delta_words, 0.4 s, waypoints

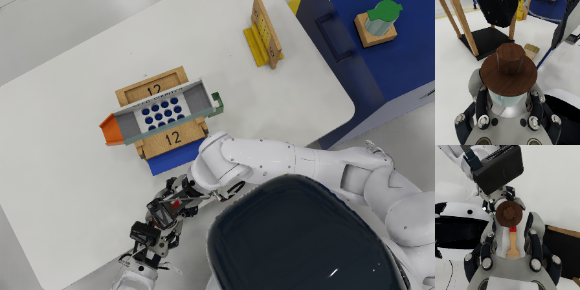R -118 1168 73, -55 74 -39, -58 0 81, 60. L -127 1252 67, 36 21 91, 93 -6 -36, 76. Camera 1314, 0 98 19, 100 0 0

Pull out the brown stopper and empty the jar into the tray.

R left 15 down 24 near 17 tipaway 0 close 40 L right 0 tipaway 0 close 40
